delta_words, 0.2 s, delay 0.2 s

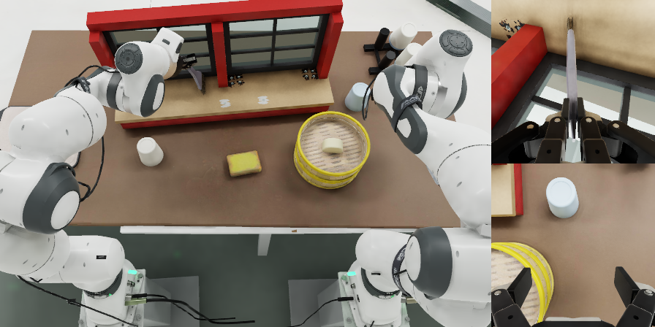R 418 929 635, -2 96 27, 100 0 7, 88. L -194 945 778, 23 78 58, -94 34 -9, 11. Camera 1135, -1 91 42, 100 1 0

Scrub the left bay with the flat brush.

R right 0 tipaway 0 L right 11 down 14 away 2 tipnear 1 tipleft 2 close 11
